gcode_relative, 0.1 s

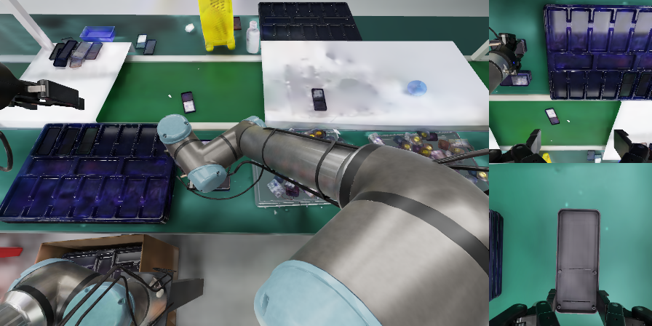R 376 165 51, 0 0 -100, -100 1 0, 52. L 374 370 436, 49 1 -87, -1 100 0, 88. Camera 77 2 762, 46 0 -89, 0 -100 0

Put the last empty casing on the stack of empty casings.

T1 G91 G1 X-0.5 Y0.2 Z-0.5 A0.0 B0.0 C0.0 S79.7
